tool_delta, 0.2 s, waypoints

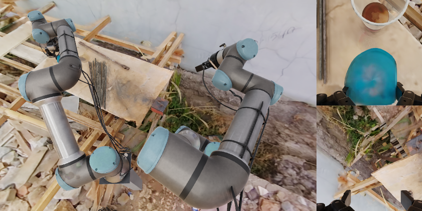R 223 666 629, -27 81 51, -89 -1 -46, 87. L -698 845 903, 0 100 0, -96 0 -30, 76. Camera 965, -2 86 51, 100 2 0

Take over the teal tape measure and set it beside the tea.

R507489490502501502501 L505507584500500502460
